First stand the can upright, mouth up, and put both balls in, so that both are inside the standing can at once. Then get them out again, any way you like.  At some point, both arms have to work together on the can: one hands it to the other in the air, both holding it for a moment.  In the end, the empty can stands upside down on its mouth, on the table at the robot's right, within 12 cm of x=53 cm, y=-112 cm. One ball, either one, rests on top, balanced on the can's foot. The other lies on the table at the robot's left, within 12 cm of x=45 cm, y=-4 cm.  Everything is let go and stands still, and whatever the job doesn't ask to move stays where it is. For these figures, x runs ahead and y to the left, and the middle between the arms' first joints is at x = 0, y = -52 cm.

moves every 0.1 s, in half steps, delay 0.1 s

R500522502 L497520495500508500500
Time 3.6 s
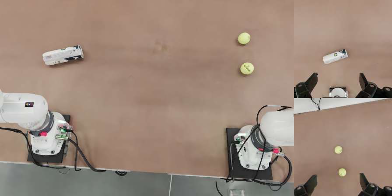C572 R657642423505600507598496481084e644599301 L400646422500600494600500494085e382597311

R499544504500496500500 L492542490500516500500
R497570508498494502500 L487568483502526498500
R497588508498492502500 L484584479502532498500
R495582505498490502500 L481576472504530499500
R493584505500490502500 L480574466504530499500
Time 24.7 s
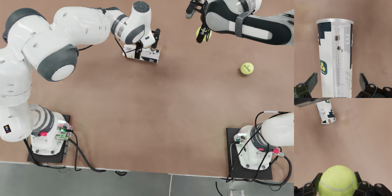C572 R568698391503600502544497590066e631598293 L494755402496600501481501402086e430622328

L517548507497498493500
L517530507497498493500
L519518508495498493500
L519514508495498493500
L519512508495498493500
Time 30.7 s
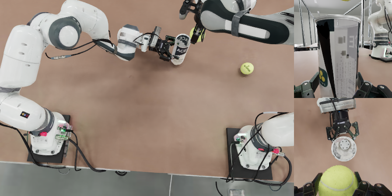C572 R560696388500600500539500592066e630599295 L553740394596501472472500404074e419656366

L504500476
L499500486
L495500493
L492500499
L492502499
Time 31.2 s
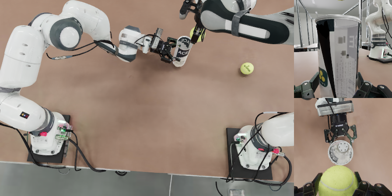C572 R560696388500600500539500592066e630599295 L555739391595501470470500405074e420656365

L492502499
R487512506 L492504499
R473524513 L492508499
R455544522 L494512499
R441562534 L496516499
R449558535 L498514500
R457566533505504497490 L498514500
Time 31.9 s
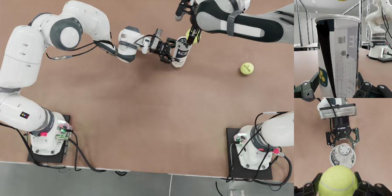C572 R554701389498600498537503593066e629600300 L554741391595501470470499405074e420656365

R466572528505504497490 L500512500
R476564522507504497490 L500508502
R483556515507504497490 L502508502
R490536512507504495490 L502508502502502500514
R494520509509504496490 L502508502502502500512
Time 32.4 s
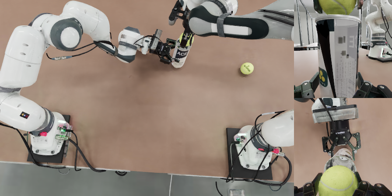C572 R551711392498600496537504593066e627603308 L554742391595501470470499405074e420657366

R497510508509506496490 L502508502502502500512
R497504508509506496490 L502508502502502500507
R497504506509504496490 L504506503
R497504506509504496490 L504502503
R497506504507504497490 L506500503
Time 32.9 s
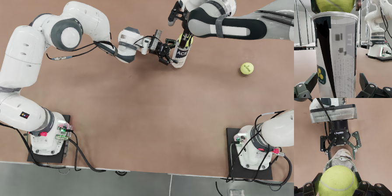C572 R550712392499600498537502593066e626603309 L554743391595501469469500405086e420657366

R500506502 L504498503
R504506501
R508506501
R506504501
R504502501
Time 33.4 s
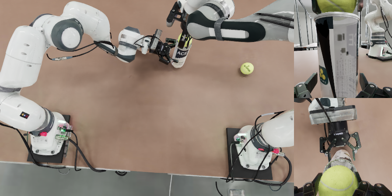C572 R550713393500600500539500592066e626604309 L554743391595501469469500405086e420658366

hold
hold
hold
R500498498500498500518
R500498500500500500518
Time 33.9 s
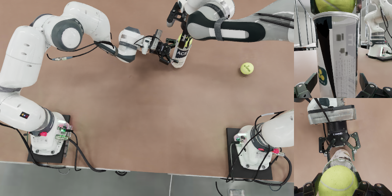C572 R550713393500600500539500592066e626604309 L554743391595501469469500405086e420658366

R500498500500500500518
R500498500500500500513
hold
hold
hold
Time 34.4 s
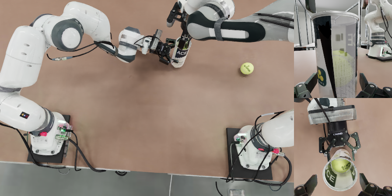C572 R550713393500600500539500592084e626604309 L554743391595501469469500405086e420658366

hold
hold
hold
hold
hold
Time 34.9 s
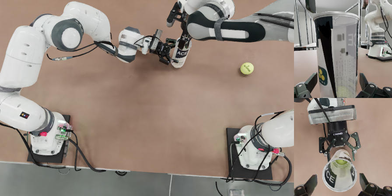C572 R550713393500600500539500592084e626603308 L554743391595501469469500405086e420658366

R508474499500506500500
R514452499500512500500
R542442494500522500500
R568442486498530500500
R575454481496530501500
R588478476496530501500
R595498471496528501500
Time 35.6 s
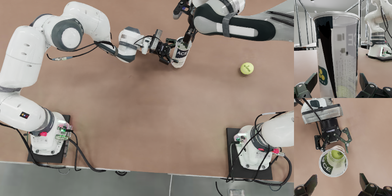C572 R557704394500600502550498587084e628601303 L554743391595501469469500405086e420658366

R600512468496530501500
R581514470495524503500
R578518474497524504500
R578522474499526504500 Le507494493
R586528475499528504500 Le509494494
